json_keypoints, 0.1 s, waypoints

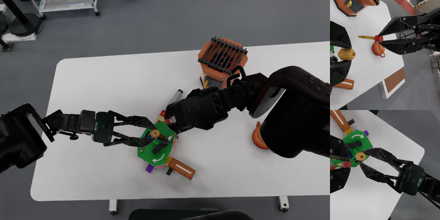R 400 44 257, 8 65 -76, 87 32 37, 13. L 386 96 197, 3 -90 -44, -96 9 -25, 23. Camera 155 -3 854, 42 9 -90, 3 -100 -9
{"right": {"points": [389.7, -33.4, 348.5, 385.6, 38.8, 251.4, 414.1, 49.2, 263.4]}, "left": {"points": [381.6, 203.2, 250.7, 365.1, 97.7, 192.1, 406.1, 93.9, 202.7]}}

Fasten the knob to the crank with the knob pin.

{"right": {"points": [394.5, -27.3, 346.6, 385.1, 51.0, 255.6, 404.2, 55.4, 259.6]}, "left": {"points": [379.3, 190.3, 212.1, 378.0, 76.7, 172.4, 397.9, 77.6, 174.2]}}
